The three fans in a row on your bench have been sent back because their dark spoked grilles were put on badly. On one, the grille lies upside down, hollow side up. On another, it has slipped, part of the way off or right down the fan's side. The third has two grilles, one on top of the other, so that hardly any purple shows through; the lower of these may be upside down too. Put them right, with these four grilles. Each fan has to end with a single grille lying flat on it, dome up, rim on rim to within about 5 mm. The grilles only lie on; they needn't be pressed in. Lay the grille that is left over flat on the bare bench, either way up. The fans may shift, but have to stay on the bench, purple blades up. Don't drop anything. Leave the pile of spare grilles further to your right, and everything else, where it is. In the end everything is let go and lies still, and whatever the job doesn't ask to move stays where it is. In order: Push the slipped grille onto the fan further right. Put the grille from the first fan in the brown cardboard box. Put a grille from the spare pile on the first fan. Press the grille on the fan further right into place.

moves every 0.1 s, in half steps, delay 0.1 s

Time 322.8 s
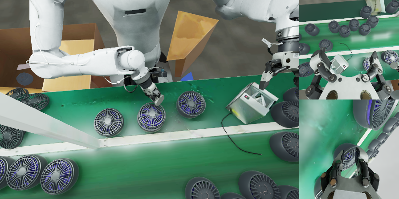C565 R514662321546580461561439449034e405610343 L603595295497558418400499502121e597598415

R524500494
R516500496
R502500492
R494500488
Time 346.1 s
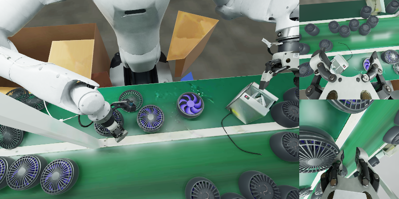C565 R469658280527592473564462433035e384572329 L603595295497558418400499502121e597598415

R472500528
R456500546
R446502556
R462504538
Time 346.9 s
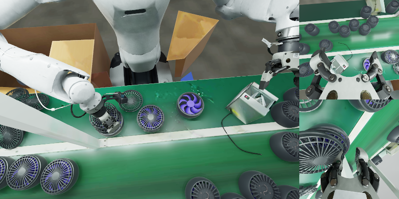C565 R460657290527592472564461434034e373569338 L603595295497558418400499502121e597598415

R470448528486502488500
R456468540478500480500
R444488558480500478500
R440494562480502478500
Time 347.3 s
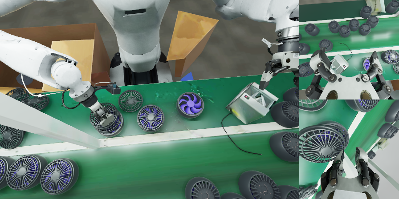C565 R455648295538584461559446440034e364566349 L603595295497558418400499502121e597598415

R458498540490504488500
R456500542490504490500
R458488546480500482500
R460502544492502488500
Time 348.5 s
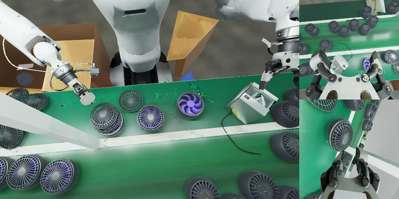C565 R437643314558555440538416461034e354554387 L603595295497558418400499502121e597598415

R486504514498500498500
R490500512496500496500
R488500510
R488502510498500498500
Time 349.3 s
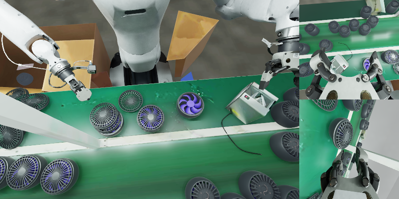C565 R434643318560550438535414464034e354551389 L603595295497558418400499502121e597598415

hold
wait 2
R496510504490500490500
R494522508480500480500
R490542520482500480500
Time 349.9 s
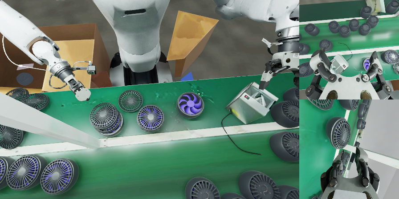C565 R433643318563539433528408472034e354555385 L603595295497558418400499502121e597598415

R494542520482498480500
R496540520482498480500
R498540520482498480500
R506556516488498486500
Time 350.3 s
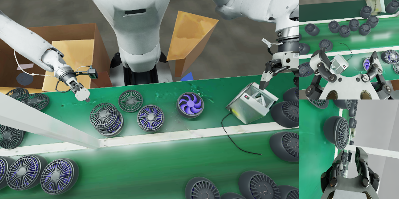C565 R430648320567517428512401488034e356565374 L603595295497558418400499502121e597598415

R510572510494496494500
R512556500
R510544498e510552534
R520526484e510536520
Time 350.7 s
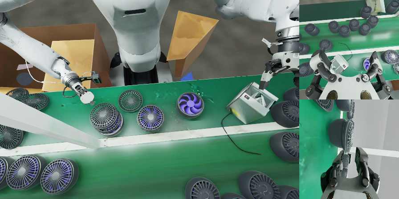C565 R433657319569513429511401492034e358576372 L603595295497558418400499502121e597598415

R530514472
R528504472
R520502480
R510502490
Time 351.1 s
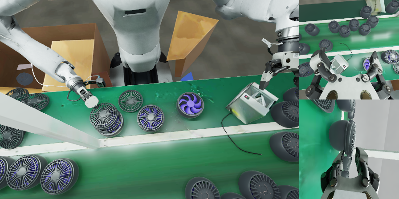C565 R438660315569514428510401491034e360581374 L603595295497558418400499502121e597598415

R504500496
R500500498500500500466
R500500498500500500466
R500500498500500500479
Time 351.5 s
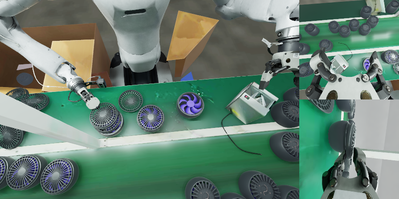C565 R438660314569513428509401491016e360582373 L603595295497558418400499502121e597598415

R500502498502500500485
R500504500502502500485
R498504500500502502485
R498492500
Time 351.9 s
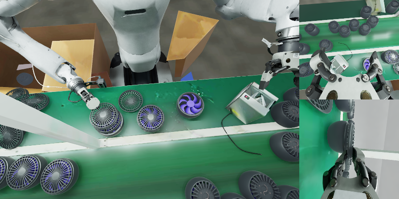C565 R439659314569513428509401491016e360581373 L603595295497558418400499502121e597598415

R498480500
R498456500
R498438500
R498430500500500498488
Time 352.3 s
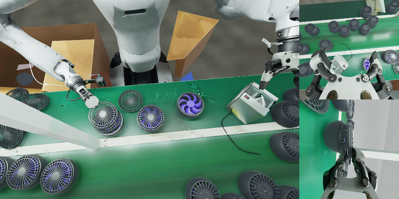C565 R439654314568514428510401490013e359577374 L603595295497558418400499502121e597598415

R498428498500500498489
R500452498498498500489
R500478498498498500489
R502494500
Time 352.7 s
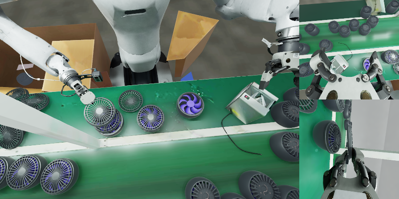C565 R438644314568515429511401490012e356568375 L603595295497558418400499502121e597598415

R504494498
R504494498
R504494498
R502494500
R502496500
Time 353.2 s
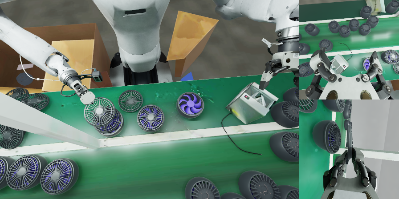C565 R438644314569514429510401490012e356568375 L603595295497558418400499502121e597598415

hold
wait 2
R530500502500498500490
R560500506500494500490
R576496508500490496490
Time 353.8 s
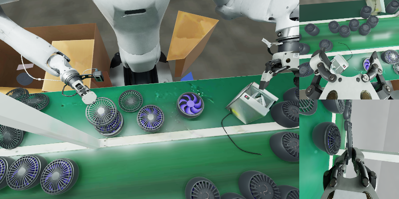C565 R442644315569515429511401490012e356569374 L603595295497558418400499502121e597598415

R574496508500492498490
R576498508500492498490
R576496508500492498490
R576498508500490498490
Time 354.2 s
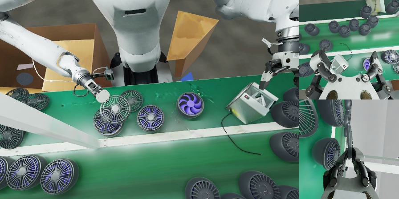C565 R458644316574514434511401491012e359578373 L603595295497558418400499502121e597598415

R576496508500490498490
R576496508500492498490
R578496508500492498490e524550500
R578496508500490498490e526552502
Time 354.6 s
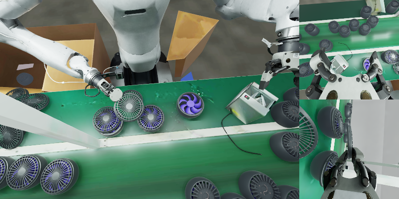C565 R473644318578514439512401492012e363587371 L603595295497558418400499502121e597598415

R576498510500492498490
R574500510500492498490
R576498510500492498490
R576498510500490500490
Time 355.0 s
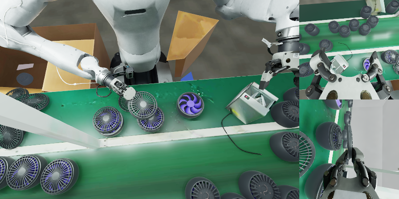C565 R488644319581514444512401493012e369596370 L603595295497558418400499502121e597598415

R576500512500490498490
R576500510500490498490
R576500512502490500490
R576498512500490500490
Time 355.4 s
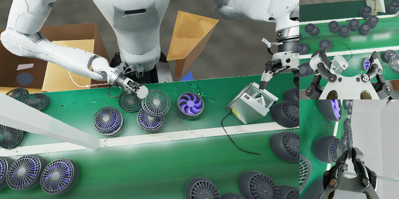C565 R503644321585514449512401494012e377604367 L603595295497558418400499502121e597598415

R576498512500490498490
R576500512502492498490
R578500512502492500490
R578500512500490500490
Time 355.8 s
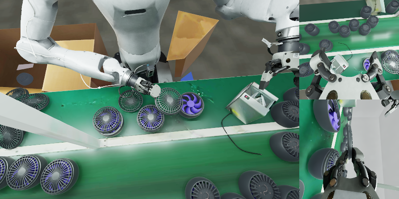C565 R518644323588514454512401494012e387611364 L603595295497558418400499502121e597598415

R570498510500490500490
R546500508500494500490
R538500508500494500490
R536504508
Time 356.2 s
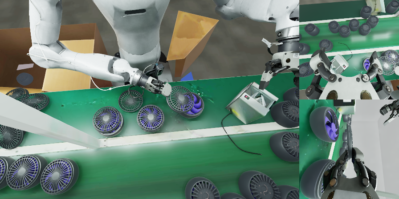C565 R527643324590513458512401495012e394615362 L603595295497558418400499502121e597598415

R536502508502496500490
R530502508
R524502508500496500490
R520502506
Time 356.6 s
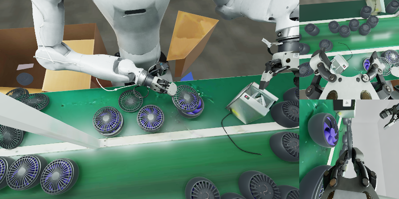C565 R534643325591513460512401495012e400617360 L603595295497558418400499502121e597598415

R516504506
R514504506500496500490
R512504506
R512502504
